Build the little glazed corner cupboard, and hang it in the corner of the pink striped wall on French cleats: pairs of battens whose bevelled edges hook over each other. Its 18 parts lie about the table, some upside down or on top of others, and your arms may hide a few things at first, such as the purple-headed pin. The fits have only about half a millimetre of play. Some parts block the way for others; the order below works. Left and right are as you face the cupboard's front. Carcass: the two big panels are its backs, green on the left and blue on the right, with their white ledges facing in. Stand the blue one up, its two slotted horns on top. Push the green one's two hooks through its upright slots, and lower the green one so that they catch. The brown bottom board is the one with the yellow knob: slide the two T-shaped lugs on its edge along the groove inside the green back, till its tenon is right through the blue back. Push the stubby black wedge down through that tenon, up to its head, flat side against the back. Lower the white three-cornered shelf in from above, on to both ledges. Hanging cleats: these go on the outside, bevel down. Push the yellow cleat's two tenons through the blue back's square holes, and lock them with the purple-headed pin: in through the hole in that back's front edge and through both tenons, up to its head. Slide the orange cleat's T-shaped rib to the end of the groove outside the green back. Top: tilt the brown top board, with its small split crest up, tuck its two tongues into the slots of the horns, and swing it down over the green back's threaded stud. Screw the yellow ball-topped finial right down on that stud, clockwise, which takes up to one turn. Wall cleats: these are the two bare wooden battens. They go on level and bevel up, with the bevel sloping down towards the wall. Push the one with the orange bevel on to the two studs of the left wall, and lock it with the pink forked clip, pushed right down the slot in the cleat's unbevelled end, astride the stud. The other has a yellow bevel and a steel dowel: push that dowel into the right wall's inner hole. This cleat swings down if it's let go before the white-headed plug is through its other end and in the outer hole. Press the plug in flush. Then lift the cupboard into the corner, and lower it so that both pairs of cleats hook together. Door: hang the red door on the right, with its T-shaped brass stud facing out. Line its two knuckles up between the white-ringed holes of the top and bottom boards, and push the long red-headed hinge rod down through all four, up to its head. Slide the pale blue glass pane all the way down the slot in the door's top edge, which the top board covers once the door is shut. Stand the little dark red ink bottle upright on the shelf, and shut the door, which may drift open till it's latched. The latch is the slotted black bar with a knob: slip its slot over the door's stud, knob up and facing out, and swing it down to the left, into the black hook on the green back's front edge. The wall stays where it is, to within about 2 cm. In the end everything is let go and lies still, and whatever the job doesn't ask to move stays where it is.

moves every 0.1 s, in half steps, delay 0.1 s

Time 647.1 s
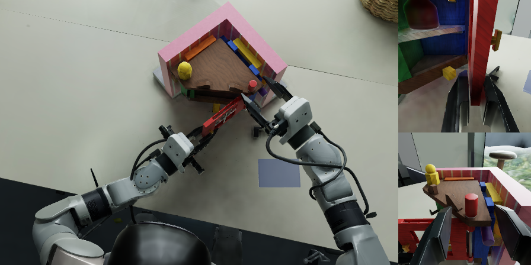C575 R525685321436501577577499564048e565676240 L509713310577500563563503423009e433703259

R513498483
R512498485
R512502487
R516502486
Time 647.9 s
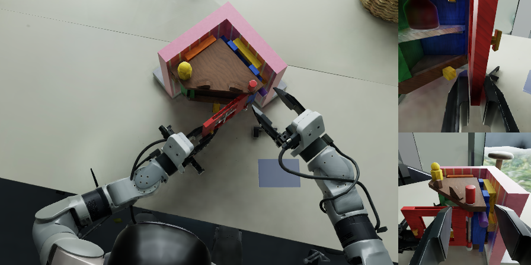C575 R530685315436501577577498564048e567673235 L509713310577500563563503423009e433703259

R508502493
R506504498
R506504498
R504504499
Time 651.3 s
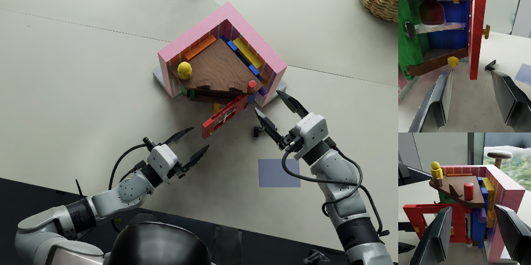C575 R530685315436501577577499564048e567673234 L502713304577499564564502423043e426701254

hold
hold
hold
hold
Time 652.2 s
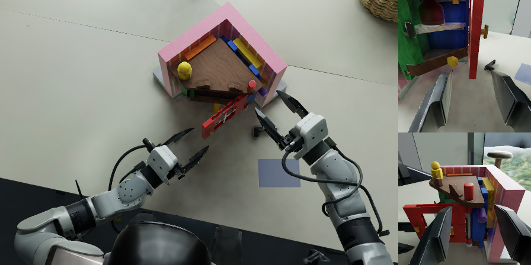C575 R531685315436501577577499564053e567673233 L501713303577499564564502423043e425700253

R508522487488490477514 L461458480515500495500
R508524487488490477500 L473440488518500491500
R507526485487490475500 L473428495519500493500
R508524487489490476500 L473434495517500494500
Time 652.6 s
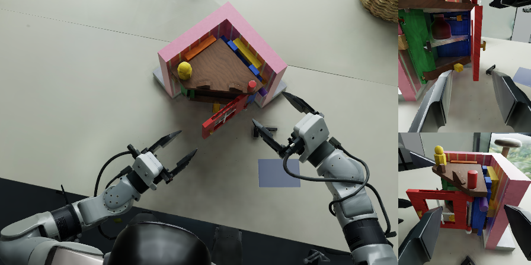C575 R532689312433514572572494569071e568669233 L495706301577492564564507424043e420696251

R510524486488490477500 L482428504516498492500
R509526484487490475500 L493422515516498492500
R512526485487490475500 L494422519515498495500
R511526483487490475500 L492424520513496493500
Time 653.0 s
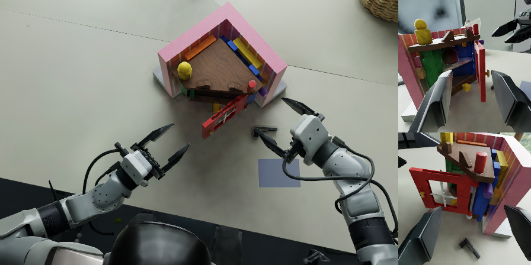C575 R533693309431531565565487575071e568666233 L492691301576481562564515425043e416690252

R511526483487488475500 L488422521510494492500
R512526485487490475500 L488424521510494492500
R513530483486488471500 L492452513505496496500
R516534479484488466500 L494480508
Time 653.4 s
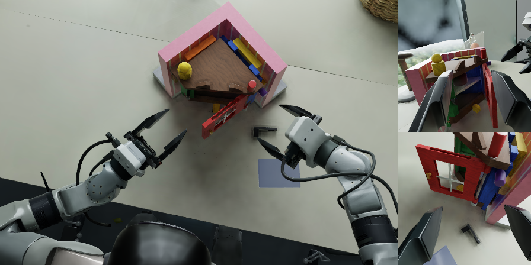C575 R533697306431546556556485581071e568664234 L491679304574475562567517427043e415687255

R519536476482486462500 L498496505
R519540474480486462500 L498498507
R519540474480486462500 L498500507
R519540474480486461500 L498500505
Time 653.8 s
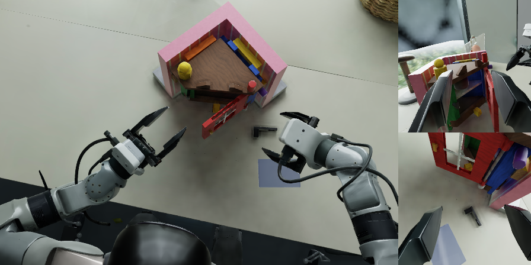C575 R535702303437562546546482587071e568662235 L491678304574475562567517428043e414686255

R516540473480484461500 L498500505
R516540473480484462500 L498500505
R519540474480484462500
R519538474482484462500
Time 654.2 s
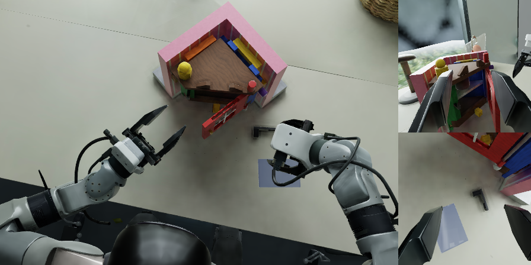C575 R538709298450581531531484594071e567661238 L490678305573475563567517428043e414686255

R519538474482484462500
R519538474482484460500
R519536474482486460500
R519536476482486460500
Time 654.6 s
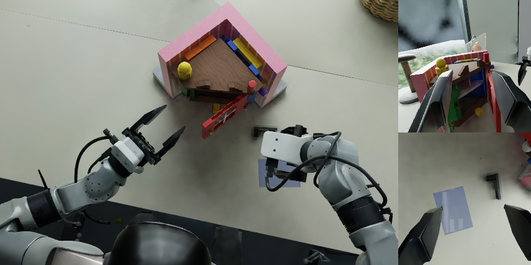C575 R540715294467593517518488598071e566661242 L490678305574475563567517428043e414686255

R519534476483486464500
R519530481485488469500
R517524483488490472500
R511514490492494484500
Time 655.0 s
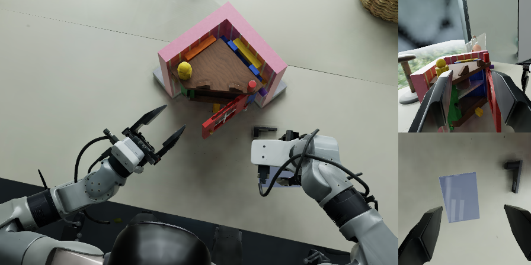C575 R542719291483598508509493599071e565662245 L490678305574475563567517428043e414686255

R510510492495494485500
R510510492495494485500
R508512493494494483500
R509514490492494484500
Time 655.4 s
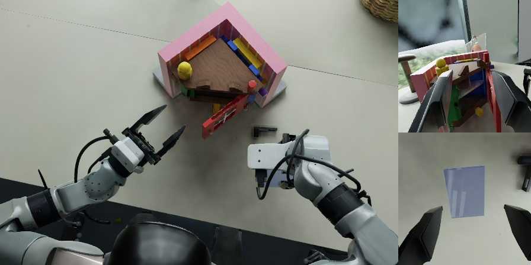C575 R543722289492600503504497600071e564662248 L490678305574475563567517428043e414686255

R510512492492494484500
R507508495496496489500
R506504498500498494500
R504500501
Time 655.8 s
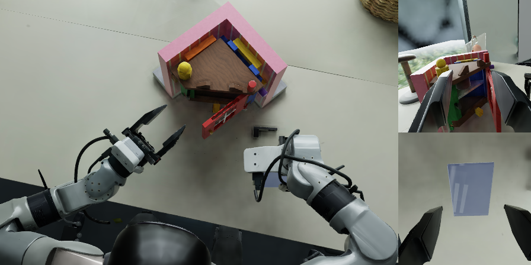C575 R544723288498600499501501600071e563663249 L490678305574475563567517428043e414686255

hold
R504500501
R504500501
hold
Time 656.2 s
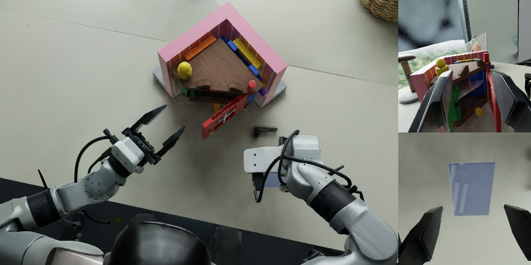C575 R544723288498600500501500600071e563663249 L490678305574475563567517428043e414686255

hold
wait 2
R500516500
R500528500
R500530500
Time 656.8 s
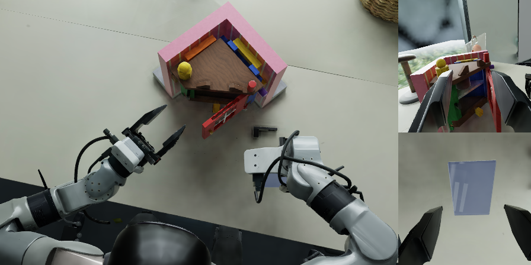C575 R544725287499600499500501600071e563663249 L490678305574475563567517428043e414686255

R501528502
R500524500
R500522500
R500520500
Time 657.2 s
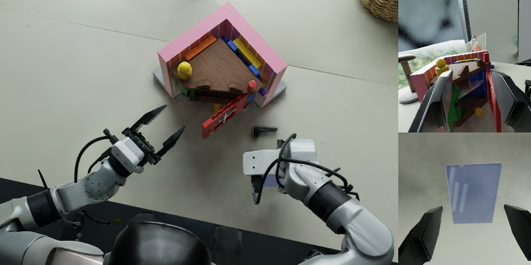C575 R544729287499600500501500600071e563665250 L490678305574475563567517428043e414686255

R498520501
R499514498
R499514498
R499516498
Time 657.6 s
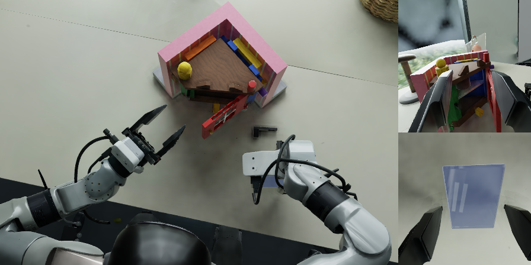C575 R544732288499600500500500600071e563667250 L490678305574475563567517428043e414686255

R499514498
R497508499
R497504499
R497504499
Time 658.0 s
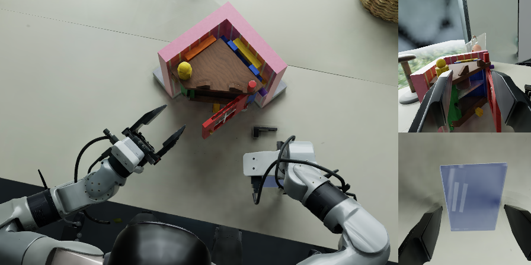C575 R545733288499600500501500600071e563667250 L490678305574475563567517428043e414686255

R499504498
R497504499
hold
hold
hold
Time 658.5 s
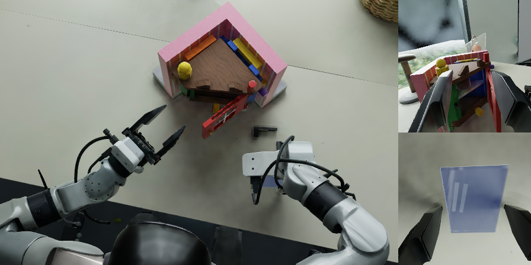C575 R544734288499600500501500600071e562668251 L490678305574475563567517428043e414686255

hold
hold
R500502500
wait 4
R499502498498500501460
R499502498498500501460
R499502498498500501460
R497502499501500502460
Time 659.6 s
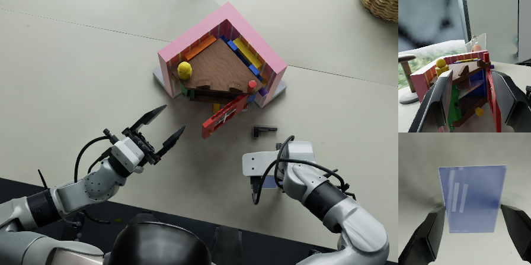C575 R544734288499600499501501600064e562668251 L490678305574475563567517428043e415686256

R499502498500500500460
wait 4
R500500500 L515496512
L530490524
L524496521
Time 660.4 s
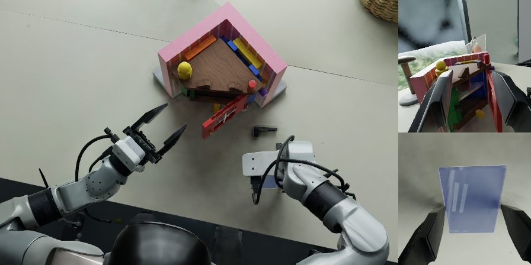C575 R544734288499600499501501600064e562668251 L492677306574473562567518428043e415686256

L510508511
R500488500 L501510504
R500476500 L501506502
R494452502500502506490 L500504500
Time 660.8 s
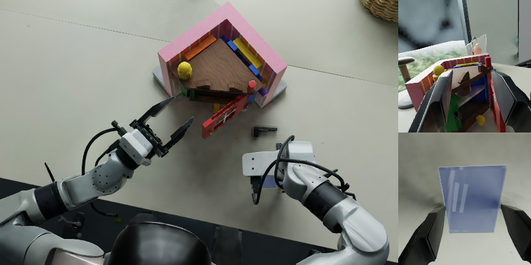C575 R545733288499600500501500600064e563667250 L494677308574474563567517428043e417688259

R488432508502506512490
R476428515505512526490
R467436520508516533490
R461438522508518540490
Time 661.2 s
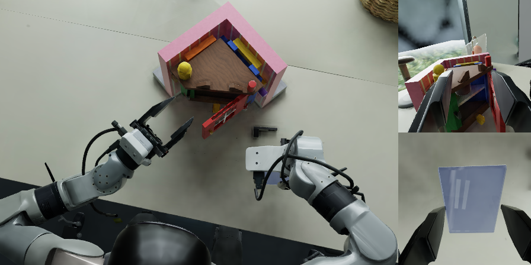C575 R543725289491600501506500600064e564663249 L494677308574475563567517428043e417688259

R462436524508520542490
R464434523509520543490
R462432524509520543490
R462430524509520543490
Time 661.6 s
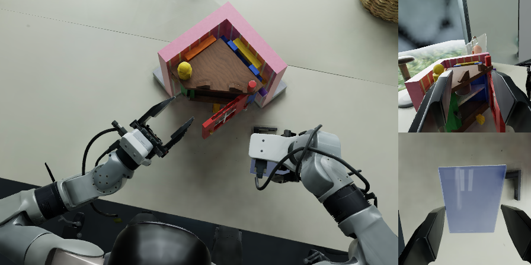C575 R536715292466594507519500598064e565662246 L494677308574475563567517428043e417688259

R462428524509520543490
R464426523508520542490
R464426523508520542490
R464424523511520543490
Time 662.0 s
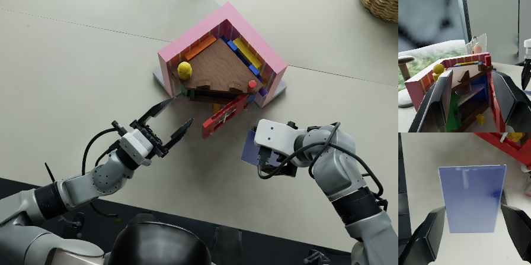C575 R531706295449585514530502595064e566661244 L494677308574475563567517428043e417688259

R464424523511520543490
R464424523511520543490
R463424522509520543490e502510493
R465424521509520543490e504512492
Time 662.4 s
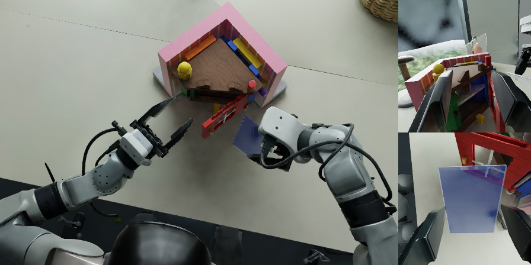C575 R525697298433570525541507591064e566661243 L494677308574475563567517428043e417688259

R463420522511518543490
R463418522513518542490
R462424520513518542490
R462426518513516544490
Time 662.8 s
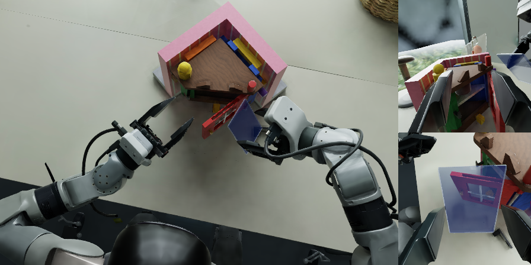C575 R521687302424553538552515584064e567663242 L494677308574475563567517428043e417688259

R462426520513516544490
R462426518513516544490
R462428518513518544490
R461432516513516544490
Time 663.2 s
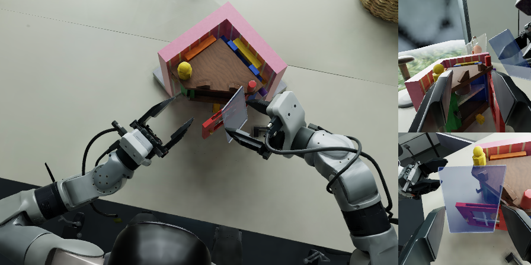C575 R515679306420533550558525578064e567666240 L494677308574475563567517428043e417688259

R464434517513516544490
R466438516515518543490
R469444515515518541490
R478452510513512530490e487542507
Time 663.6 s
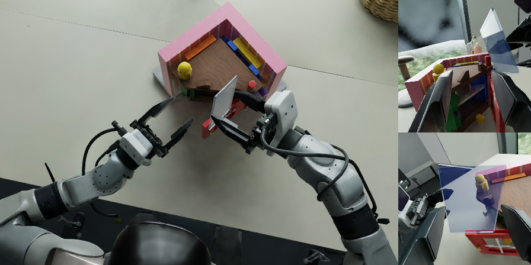C575 R508673310422509562560537571064e566673240 L494677308574475563567517428043e417688259

R482456509511510526490e484542510
R484462508512510523490
R486468507512510521490
R491470505512508517490
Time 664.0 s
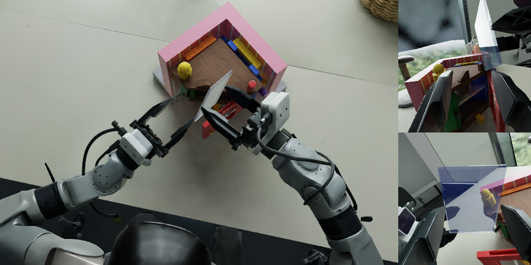C575 R505670311425497566558544568064e563680241 L494677308574475563567517428043e417688259

R491472503510508516490
R487476505510508518490
R482478504509508520490
R484480503509508520490
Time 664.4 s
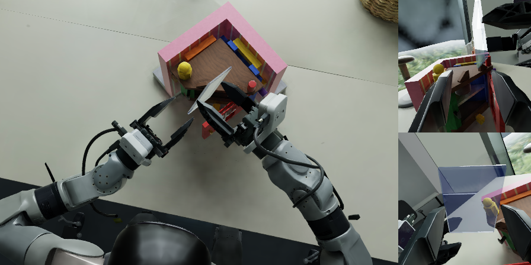C575 R503668313431487571558549565064e560685242 L494677308574475563567517428043e417688259

R489482500508504512490
R494482496508500506490e488516502
R496484495507498502490e492508503
R498482494507498502490
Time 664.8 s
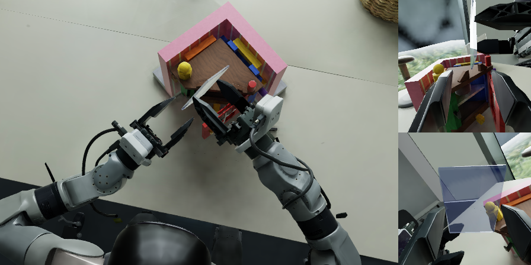C575 R502668314434483573557552564064e558689242 L494677308574475563567517428043e417688259

R499482496506498500490
R498484494506498500490
R496486495
R499490496
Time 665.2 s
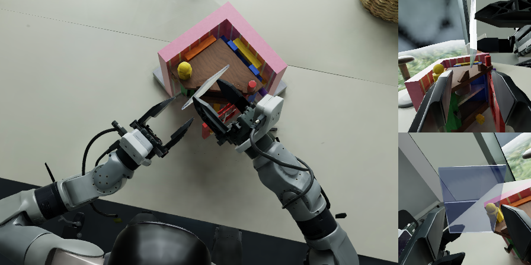C575 R502667314434482572557551565064e557689242 L494677308574475563567517428043e417688259

R499494498
R500496500
hold
hold
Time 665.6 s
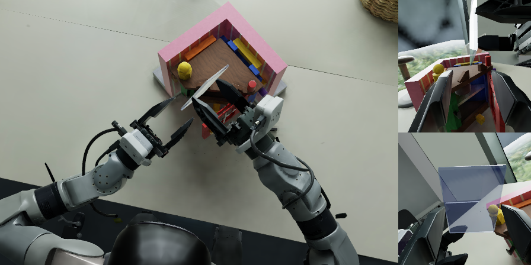C575 R502666313433481572556550566064e557689243 L494677308574475563567517428043e417688259

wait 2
L512496511
L521492518
L522496520
L517502519
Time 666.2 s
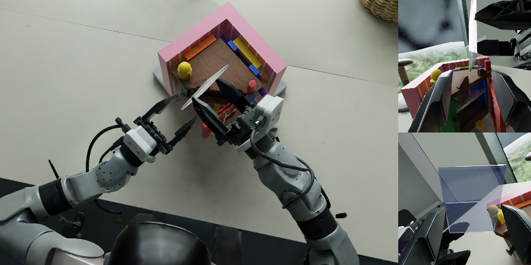C575 R502666313433481572556550566064e557689243 L497675310574474562567517428043e419689262

L515502518
L514500514
L511500513
L513498512
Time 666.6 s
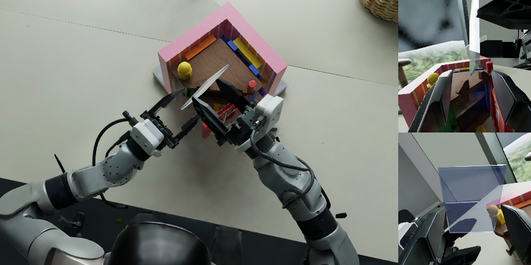C575 R502666313433481572556550566064e557689243 L499675312574474562567517428043e421690264

L508500512
L508500512
L508498512
L509498507
